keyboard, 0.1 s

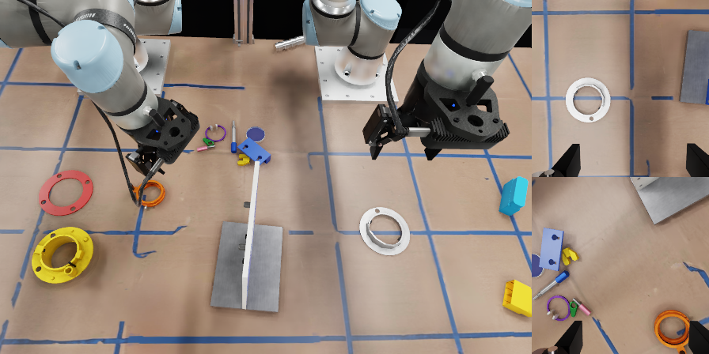R -154 605 390, 16 97 16, -52 22 -82, 88. L 247 460 306, 0 100 -7, -100 0 -2, 88. Camera 814, 5 87 49, 100 -6 0

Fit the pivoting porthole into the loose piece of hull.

R> d13 f13 w7 q6 l3
